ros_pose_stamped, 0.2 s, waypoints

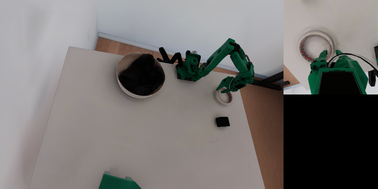R 68 164 34, 0 0 -100, -39 -92 0, 21. Camera 354 -361 549, -37 22 -90, -3 97 25
pose: {position: {x: 0.0678, y: 0.1639, z: 0.0344}, orientation: {x: -0.980, y: 0.200, z: -0.002, w: 0.000}}
gripper: {position: 0.0211}

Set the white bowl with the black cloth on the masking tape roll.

pose: {position: {x: 0.0982, y: 0.1455, z: 0.0603}, orientation: {x: -0.963, y: 0.268, z: -0.008, w: 0.020}}
gripper: {position: 0.0223}
